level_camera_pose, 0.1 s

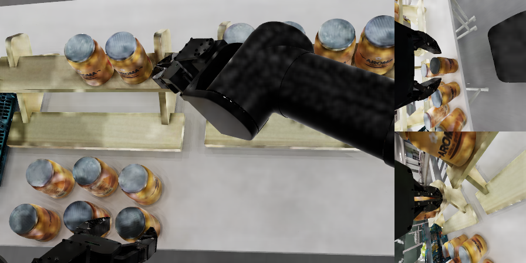R -198 700 402, -56 69 45, -63 0 -78, 0. L -272 772 127, 12 87 48, -97 0 24, 78. Camera 853, -18 92 36, 98 19 0
R450675350444569545437500422000 L432693282512587548403500524078

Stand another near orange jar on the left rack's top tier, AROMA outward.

R451678349445571544437500422000 L432697285512587548403500524079
